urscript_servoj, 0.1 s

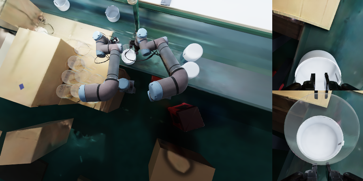R joints 116 -87 111 -119 -77 109, 365 159 187, -3 24 -97, 99 14 0, 20. L joints 101 -105 126 -111 -109 93, 339 343 187, 5 -33 -94, 99 15 0, 20. Camera -112 -1 1208, 6 9 -99, 15 -99 -8
servoj([2.0190, -1.5265, 1.9442, -2.0725, -1.3356, 1.8969]) # right
rq_move(198) # right
servoj([1.7604, -1.8278, 2.2015, -1.9389, -1.9036, 1.6285]) # left
rq_move(197) # left

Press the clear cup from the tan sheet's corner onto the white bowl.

servoj([2.0232, -1.5186, 1.9543, -2.0913, -1.3316, 1.9004]) # right
rq_move(197) # right
servoj([1.7595, -1.8186, 2.2142, -1.9540, -1.9098, 1.6294]) # left
rq_move(198) # left
